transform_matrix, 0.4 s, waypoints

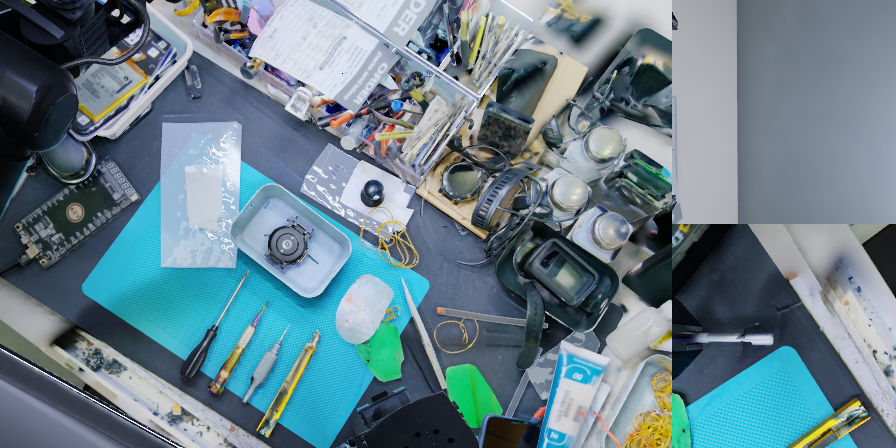R 177 -184 31, -1 -1 -100, 59 81 -1, 7. L 558 228 230, 94 -15 -30, -15 -99 2, 107. Camera 214 -90 1010, 14 8 -99, 49 -87 0
right matrix: -0.811 0.585 -0.012 0.177 0.585 0.811 -0.005 -0.184 0.007 -0.011 -1.000 0.031; gripper: 0.007
left matrix: 0.302 -0.154 0.941 0.558 -0.027 -0.988 -0.153 0.228 0.953 0.021 -0.303 0.230; gripper: 0.107

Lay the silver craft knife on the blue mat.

right matrix: -0.809 0.587 -0.006 0.180 0.587 0.809 -0.003 -0.184 0.003 -0.006 -1.000 0.061; gripper: 0.000
